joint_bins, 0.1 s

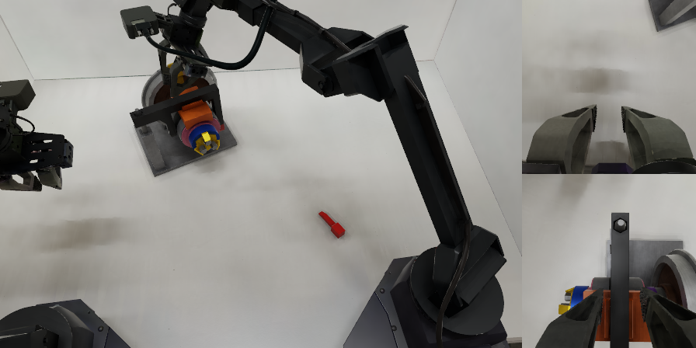R joints 31 45 -44 27 83 -78, 441 90 224, -16 45 -88, 95 31 -2, 30. L joints 2 -21 46 0 56 2, 258 298 206, 16 1 -99, -2 -100 -1, 27. Camera -119 -3 715, 56 -8 -83, -15 -99 -1

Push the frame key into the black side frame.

128 128 128 128 128 128 112 128 128 128 128 128 128 105
